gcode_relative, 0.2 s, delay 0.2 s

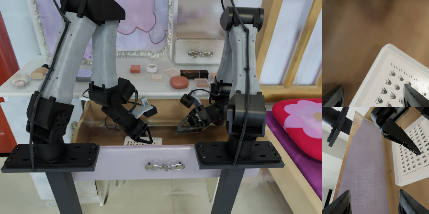R 161 -106 -45, -33 91 -26, 62 0 -78, 50. L 212 7 -125, 7 -62 -78, -87 -42 25, 60. Camera -411 -3 413, 84 -5 -55, -5 -100 3

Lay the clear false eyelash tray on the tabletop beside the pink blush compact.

T1 G91 G1 X0.6 Y1.1 Z-0.5 A0.0 B0.0 C0.0 S49.8
T2 G91 G1 X-11.1 Y2.9 Z0.1 A1.2 B0.5 C-2.1 S59.7
